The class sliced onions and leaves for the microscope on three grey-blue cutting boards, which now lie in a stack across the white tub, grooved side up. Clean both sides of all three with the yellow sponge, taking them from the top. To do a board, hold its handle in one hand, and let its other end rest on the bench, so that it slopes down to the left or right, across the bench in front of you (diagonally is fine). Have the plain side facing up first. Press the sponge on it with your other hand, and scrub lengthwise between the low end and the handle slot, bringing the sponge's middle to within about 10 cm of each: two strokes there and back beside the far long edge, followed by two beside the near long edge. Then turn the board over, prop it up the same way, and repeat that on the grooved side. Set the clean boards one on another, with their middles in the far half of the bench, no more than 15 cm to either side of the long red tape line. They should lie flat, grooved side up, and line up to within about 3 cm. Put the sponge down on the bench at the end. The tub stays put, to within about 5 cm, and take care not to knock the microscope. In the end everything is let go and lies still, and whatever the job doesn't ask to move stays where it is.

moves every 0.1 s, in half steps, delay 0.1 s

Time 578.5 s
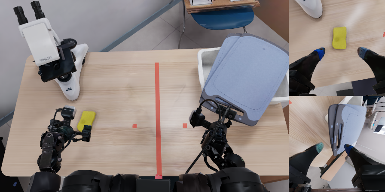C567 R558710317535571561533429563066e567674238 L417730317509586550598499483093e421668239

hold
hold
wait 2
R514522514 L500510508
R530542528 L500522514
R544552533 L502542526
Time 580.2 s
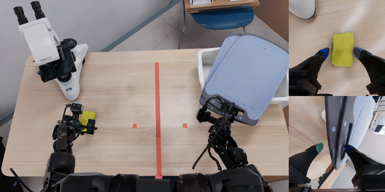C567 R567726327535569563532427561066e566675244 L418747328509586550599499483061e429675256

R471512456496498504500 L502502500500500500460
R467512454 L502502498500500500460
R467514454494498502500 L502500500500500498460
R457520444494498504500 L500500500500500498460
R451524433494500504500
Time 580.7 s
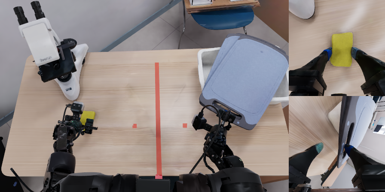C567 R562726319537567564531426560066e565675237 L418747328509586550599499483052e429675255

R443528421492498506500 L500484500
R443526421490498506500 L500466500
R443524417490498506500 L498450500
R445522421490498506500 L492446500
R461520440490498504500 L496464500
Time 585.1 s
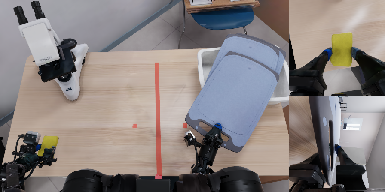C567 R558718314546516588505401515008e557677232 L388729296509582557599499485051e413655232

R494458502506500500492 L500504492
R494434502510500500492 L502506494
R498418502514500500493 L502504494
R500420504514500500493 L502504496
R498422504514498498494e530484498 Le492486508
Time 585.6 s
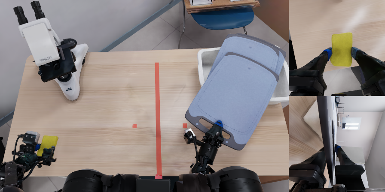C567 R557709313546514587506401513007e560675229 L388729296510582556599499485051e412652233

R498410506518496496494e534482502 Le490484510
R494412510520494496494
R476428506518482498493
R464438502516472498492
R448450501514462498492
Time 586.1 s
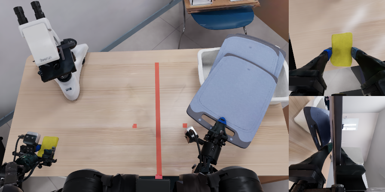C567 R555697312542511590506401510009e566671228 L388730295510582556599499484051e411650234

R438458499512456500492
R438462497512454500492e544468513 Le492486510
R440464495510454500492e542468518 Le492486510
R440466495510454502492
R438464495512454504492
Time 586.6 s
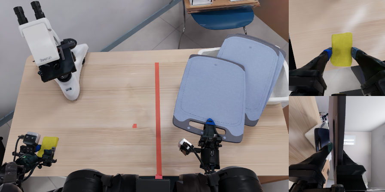C567 R542694311508512599502401512009e575664229 L388730295510583556599499484051e410649235

R438466495510456504492
R438464495510456504492
R440466497510456506492
R442466497512456508492
R450474499512456508491 Le494488510
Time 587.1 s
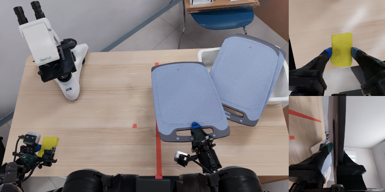C567 R528694308472516595497401516010e581658234 L388730295510582556599499485051e410649235

R456486501512456506491 Le494488510
R462496502512458504491e504500518
R466500504510460504491e498508516
R466498504512460506491
R468494508512460506491
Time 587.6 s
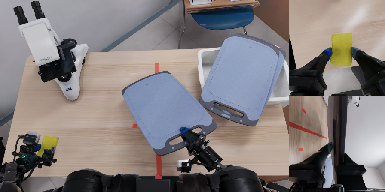C567 R517700306439520576491402518010e584657239 L388730295510582556599499484051e409648236

R466496508510460508491
R462498504510458508491
R462500504510460506491
R466498506508464506491e476532520
R476488510508478508491e480526510 Le496492508
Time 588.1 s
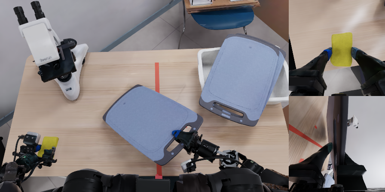C567 R509707303416523549483403516010e582661246 L388730295510582556599499485051e409647236

R480482514510484510491 Le496490510
R480482518512484510491
R478482516510484510491
R478482508508484510491
R482482508506488510491
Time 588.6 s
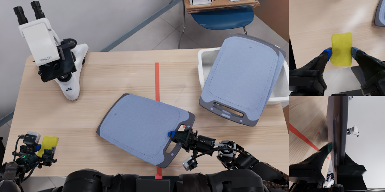C567 R505711303409523534480403514010e578665249 L388730295510582556599499484051e409646237

R482484508506490510491
R480486506506488510491e480518508
R480488504506486508491e480520508
R486486506506492508491
R492482512506500506491
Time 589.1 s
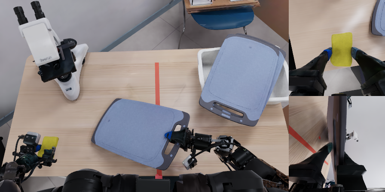C567 R502712302405522523480403512010e575668251 L388730295510582556599499485051e408646238

R494480514506502506491
R494480512506502506491
R494480512506500506491
R496480512506500508491
R496482510506502506491
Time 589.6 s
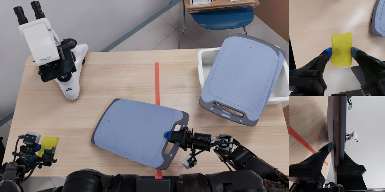C567 R502712302405522523480403512010e575669251 L388730295510582556599499485051e408646238

R494484508506502506491
R494486502504500506491
R496492500
R498496500
hold
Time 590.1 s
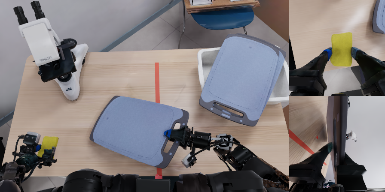C567 R502710303405519523483402510010e575669252 L388730295510582556599499485051e408646238

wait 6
R500508500500500498491
R500518500498500496491
R500520498488502492491
R500516496480502488491
R498494492468504488491
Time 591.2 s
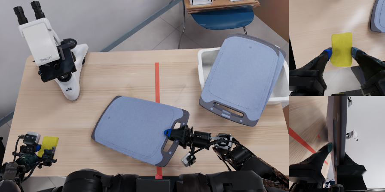C567 R502711305406522525482403515010e575668252 L388730295510582556599499485051e408646238

R502486488460506484491
R504480486458506484491
R504480486458506486492
R504482484458508494492
R504480484458510500493
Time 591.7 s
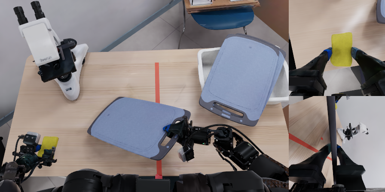C567 R501705305409534525479413544008e579664252 L388730295510582556599499485051e408646238

R506484482458510504493
R506486482460510506493
R504488482460510508493 Le496492508
R504488482460510508494 Le496492510
R504490482460510508494
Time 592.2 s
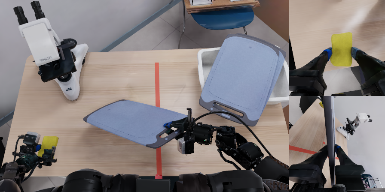C567 R502698305409533527496430571007e581661250 L388730295510582556599499485051e408646238

R502490482460510508494e502498482
R502492478460508510494e502498482
R500494476458508510494
R498494474458506510494
R498496472458504510494
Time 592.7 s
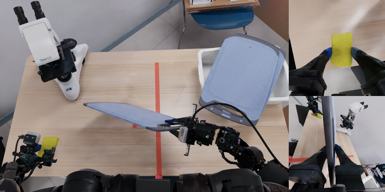C567 R502691307410529534520458588007e582660247 L388730295510582556599498484051e408645239

R498498470458504510494
R498500468458504508494e514480498
R496504468458502508494e514478502
R496508468460502510494
R494512468460502510494
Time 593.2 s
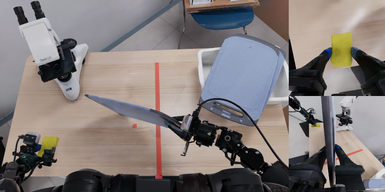C567 R502688307411527538537491593007e583658245 L388730295510582556599499485051e408645239

R494512468460504510494
R494516470462502510494 L502498506
R496520472464502510494 L506496510
R496524472462504510494 L520490526498500494490
R494526472462506512494 L534484538496502492490
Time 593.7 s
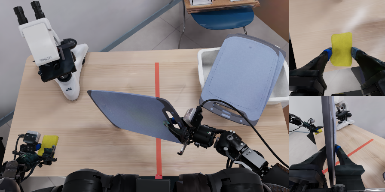C567 R503689306413528541548526584007e583658244 L389729297510583555599498485051e408645240

R492528472464504512494 L545478553496502490490e496492518
R492528472464502512494 L547474559496502490490
R494532474464504512494 L549476559496504490490
R494534474464504512494 L549476557496504490490
R492538474466506514494 L549476559498502488490
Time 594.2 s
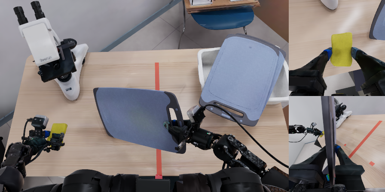C567 R502693305416530544554553566007e582660243 L398724308517584551598490484051e407645243

R492540474466506514494 L551476561498502488490
R492542474466506514494 L553478561498502488490
R492544476468504514494 L555480561498502488490
R492546476466504514494 L559494553498502488490
R494548478466506514494 L563504547496502488490e526554530
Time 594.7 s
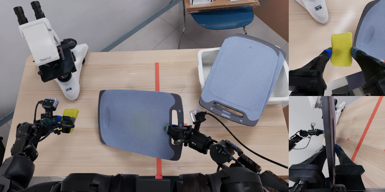C567 R502702304418534546551579533007e578665240 L412720324526584548596480483051e411653249

R494546478468506512494e468528470 L562514541494502490490e532554532
R494546478470508512494e460530464 L565512547498500488490
R496542480470510514494 L561512547496500488490
R500538486470510514494 L562514541494502490490
R498530488472508512494e436532459 L562518539494502490490
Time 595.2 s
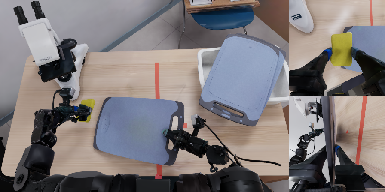C567 R501712303420538546543590501007e569671235 L427724334534584543594470484051e418663258

R498524488474510512494 L562516537496502490490
R498514488488504506494 L538512524496500494490
R500508488e470508482 L534514516496502496490
R500506488500498502494e468508482 L532518514496502496490
R500508488 L540518514496502494490
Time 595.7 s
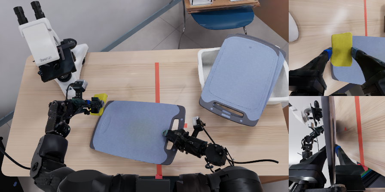C567 R501714303420539546537592486007e560675230 L437727340539583541592465484051e423667265

R498506490 L530514510496502496490
R498506490504494498494 L522510506
R498504490e464508486 L520510504498500498490
R498504492e456510485 L520510504498500496490
R498504494 L518510504
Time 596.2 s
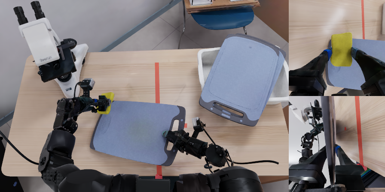C567 R501715302420539546537592487007e555677228 L443729342542582539591461485051e427669268

R500502496 L514508504498502498490
Re462508492 L516508504
Re454508491 L516508504
L512506502
L508504500
